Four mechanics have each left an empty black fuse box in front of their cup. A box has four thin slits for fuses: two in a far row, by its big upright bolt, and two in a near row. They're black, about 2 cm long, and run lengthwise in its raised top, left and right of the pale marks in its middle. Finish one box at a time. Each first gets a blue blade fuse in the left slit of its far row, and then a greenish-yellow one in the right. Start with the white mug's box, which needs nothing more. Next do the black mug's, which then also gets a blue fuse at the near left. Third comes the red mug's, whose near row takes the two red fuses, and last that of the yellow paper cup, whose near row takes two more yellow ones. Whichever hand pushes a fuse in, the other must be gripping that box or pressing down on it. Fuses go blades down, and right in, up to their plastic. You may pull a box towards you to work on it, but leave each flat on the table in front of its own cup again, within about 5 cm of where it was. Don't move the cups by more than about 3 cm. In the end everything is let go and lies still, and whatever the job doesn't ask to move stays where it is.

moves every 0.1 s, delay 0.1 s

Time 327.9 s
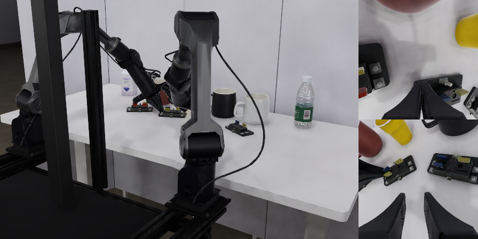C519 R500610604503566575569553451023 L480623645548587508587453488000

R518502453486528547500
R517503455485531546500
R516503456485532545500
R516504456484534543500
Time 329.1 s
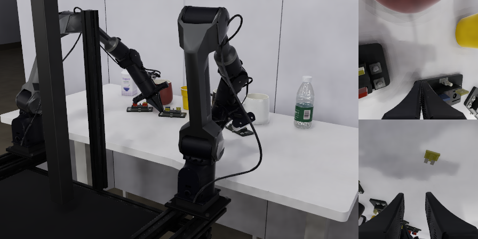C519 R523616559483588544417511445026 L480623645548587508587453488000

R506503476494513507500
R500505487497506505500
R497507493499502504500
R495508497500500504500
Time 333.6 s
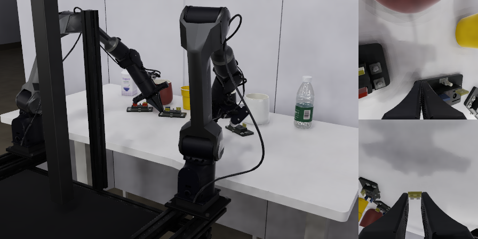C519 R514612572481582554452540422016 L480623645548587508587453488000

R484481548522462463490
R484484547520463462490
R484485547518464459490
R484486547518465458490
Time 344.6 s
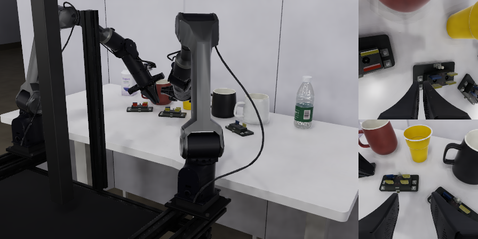C519 R503600611502556583599512490054 L473609640546588511587458475016

R524455435484491506532 L470434470536536502540
R524459434483494500531 L470437470538537503540
R525463434482498495516 L469440470539536503540
R525470443485503491506 L471449472534530501537
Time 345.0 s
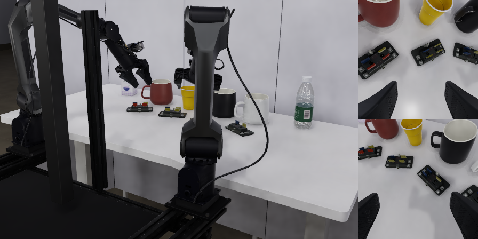C519 R511588590494571570599514494097 L462591630549583525569481430078

R523473451490506490500 L474458474529525500521
R518479466496506492500 L482471480519516498507
R513484477500505496500 L488479485511509497500
R507488488502503498500 L495486492505504496500
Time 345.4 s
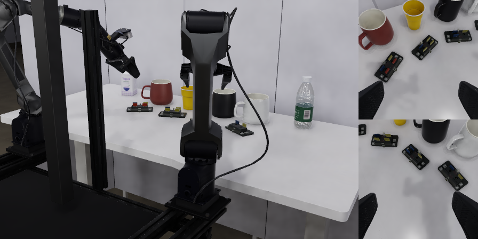C519 R517582577504578563599504488097 L453582623554577534551501414099

R503492493 L500488496503502496500
R501493497 L502489497502502496500
R500493498 L503489498501501496500
R500493498 L503489498501501496500
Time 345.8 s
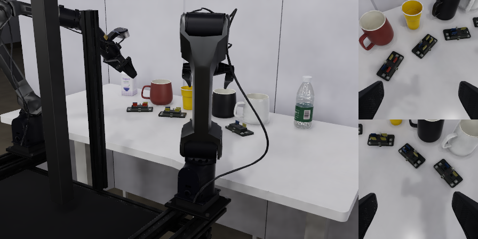C519 R518582576506578563599504487097 L452582622554577534550503413099

R500493498 L503489498501501496500
R500493498 L503489499501500496500
R500493499 L503489499501500496500
R500492499 L503489498501500496500
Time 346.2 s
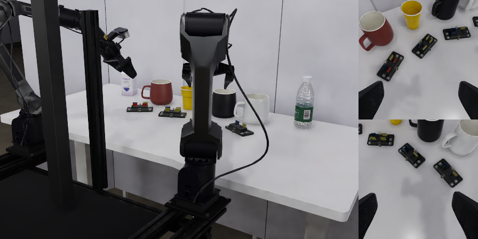C519 R518582576506578563599504487097 L452582622554577534550503413099

R500492499 L504489498501500496500
R500492499 L504489498501500496500
R500492499 L503489498501500496500
R500493499 L503489498500500496500
R500493499 L503489498500500495500
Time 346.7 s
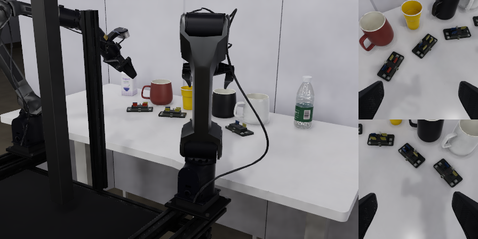C519 R518582575506577563599504487097 L452582622554577534550504413099

R500495500 L504489498500500495500
R500496500 L504488499501500495500
R500496500 L504488499501500495500
R500496500 L504489499501500495500
R500496500 L504488499501500495500
R500497501 L504488499501500495500
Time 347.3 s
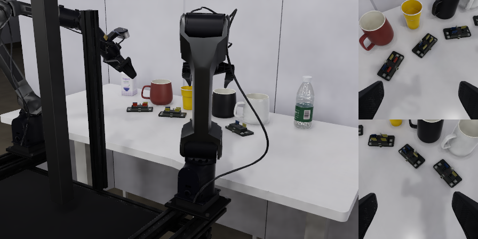C519 R518581575506577564599504487097 L452582622554577534550504413099

R500497501 L504488499501500495500
R500498501 L504488499501500495500
R500498501 L504488499501500495500
R500497501 L504490499501500496500
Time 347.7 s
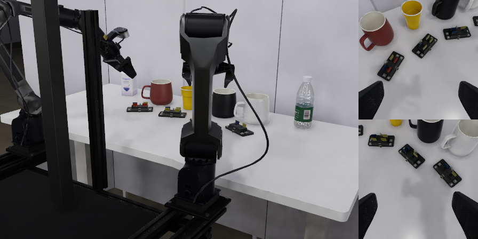C519 R518581575506577563599504487097 L452581622555576534550504413099

R500497501 L504492499500500497500
R500498501 L503494499
R499497501 L503495500
R499497502 L503495500
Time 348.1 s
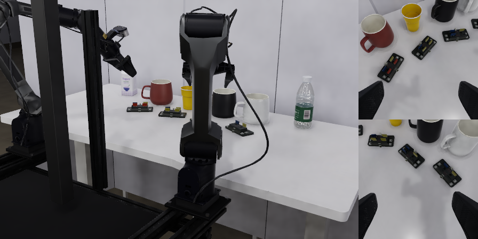C519 R518581575506577563599504487097 L452581622555576534550503413099

R499498502 L503495500
R499498502 L502495500
R499497502 L502495500
R499498502 L502496500
R499497502 L502496500
R499497502 L502496500
R499498502 L502495500
R499498502 L502495500
R500498501 L502496500
R500497502 L502497500
R499498502 L502497500
R499498502 L502497500
R499497502 L502497500
R499497502 L502497500
R499498502 L502497500
R499498502 L501497500
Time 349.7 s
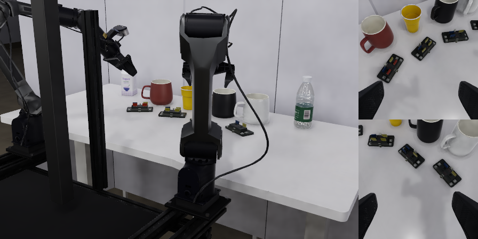C519 R518581575506577563599504487097 L453580622556575535550503413099

R499498502 L501498500
R499498501
R499498502
R500498502
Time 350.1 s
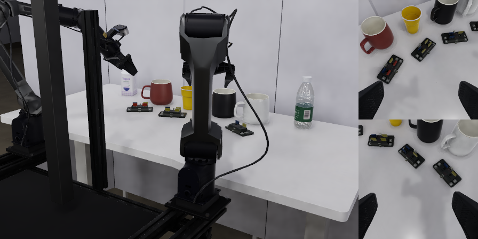C519 R518581575506577563599504487097 L453580622556575534550502413099

R500498501
R499498502
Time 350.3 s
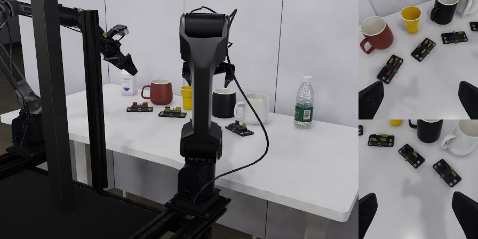C519 R518581575506577563599504487097 L453580622556575534550502413099

done
